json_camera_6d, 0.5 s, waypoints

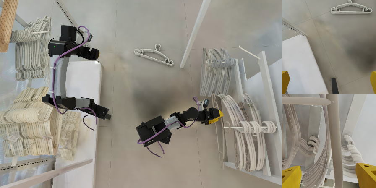R 427 126 904, 100 2 -3, -2 -49 -87, 60. L -295 -242 931, 24 -18 95, 93 33 -17, 93. Camera 1543, -6 -27 -96
{"right": {"position": [0.427, 0.126, 0.904], "rotation": [0.033, -0.873, 0.487, -0.021, -0.488, -0.873], "gripper": 0.060}, "left": {"position": [-0.295, -0.242, 0.931], "rotation": [0.286, -0.925, -0.252, 0.927, 0.333, -0.171], "gripper": 0.093}}

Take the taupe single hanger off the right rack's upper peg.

{"right": {"position": [0.436, 0.120, 0.894], "rotation": [0.038, -0.877, 0.479, -0.044, -0.480, -0.876], "gripper": 0.059}, "left": {"position": [-0.295, -0.242, 0.931], "rotation": [0.286, -0.925, -0.252, 0.927, 0.333, -0.171], "gripper": 0.093}}
